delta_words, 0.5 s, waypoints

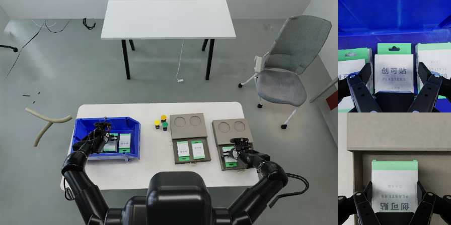R 409 1244 397, -3 95 32, 100 0 8, 72. L -365 1199 480, 0 93 37, 100 0 -1, 82. Camera 1275, 1 87 49, 100 -1 0

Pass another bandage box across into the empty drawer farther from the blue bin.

R right 1 down 13 near 1 tipaway 0 open 14 L down 11 away 1 tipaway 0 close 1
